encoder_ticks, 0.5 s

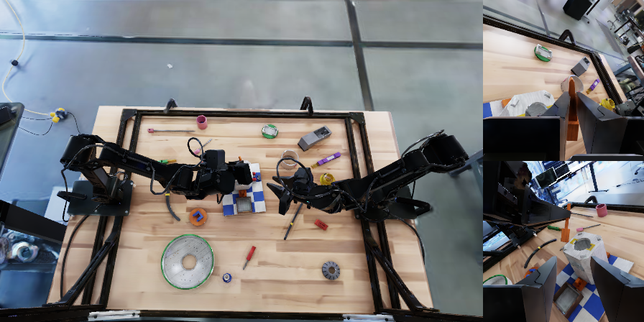R joints 18 75 28 26 43 40, 8 -95 179, 45 85 -28, 74 -53 -40, 32. L joints -6 99 63 -5 -47 -72, 70 10 182, 66 -60 -46, -30 -76 58, 7. Camera -314 6 1024, 42 0 -91, 1 -100 1
2254,2905,2366,2341,2540,2502,32,1977,3172,2769,1992,1517,1225,7

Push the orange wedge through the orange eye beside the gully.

2254,2905,2366,2341,2540,2502,32,1960,3215,2818,1983,1468,1166,0
